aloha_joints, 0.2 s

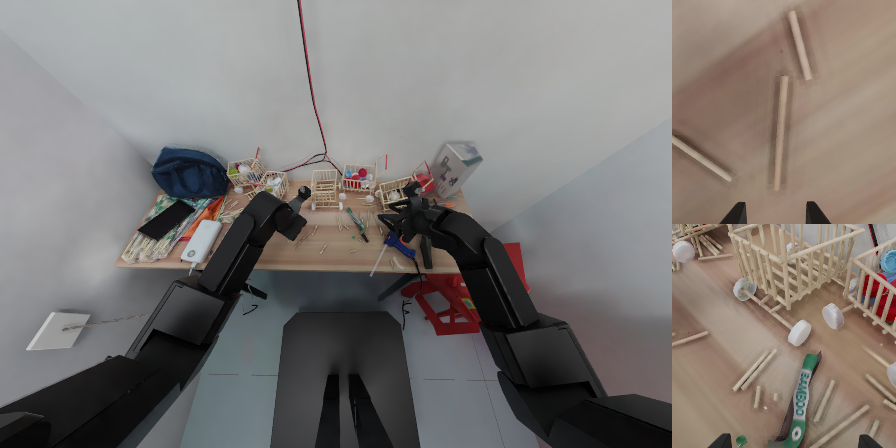R joints 1 19 9 -108 -26 30 45, 495 -112 178, 61 61 -50, 71 -71 1, 46. L joints 11 -18 -24 101 22 -9 -89, 487 151 103, 21 -11 -97, -58 -82 -3, 22. Torso joints 34. Base. Camera 218 27 608, 49 0 -87, -1 -100 0
[0.196, -0.322, -0.412, 1.759, 0.384, -0.158, -1.556, 0.22, 0.018, 0.329, 0.156, -1.881, -0.458, 0.524, 0.783, 0.46, 0.034, 0.000, 0.000, 0.000]

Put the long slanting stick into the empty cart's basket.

[0.260, -0.327, -0.520, 1.640, 0.427, -0.156, -1.527, 0.23, 0.018, 0.329, 0.156, -1.881, -0.458, 0.524, 0.783, 0.46, 0.034, 0.000, 0.000, 0.000]
